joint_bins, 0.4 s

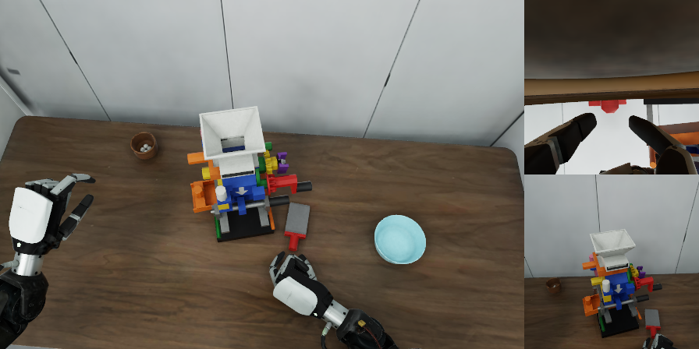R joints -3 -32 31 -12 -136 -2 -27, 370 -104 27, 94 1 -33, 0 100 4, 31, tips -4 131 181, -6 179 177, -16 123 108, -30 128 112, -51 130 118. L joints 0 65 -20 -28 17 14 36, 409 305 250, 63 -54 -55, 53 -21 82, 28, tips 46 138 168, 44 184 164, 39 129 100, 54 131 101, 76 130 103. Camera 102 -56 1005, 44 4 -90, 8 -100 0

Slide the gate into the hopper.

127 128 129 128 128 128 129 100 128 128 128 128 128 128 128 128 128 128 128 128 128 128 128 133 130 130 127 140 137 127 90 128 128 128 128 128 128 128 128 128 128 128 128 128 128 128
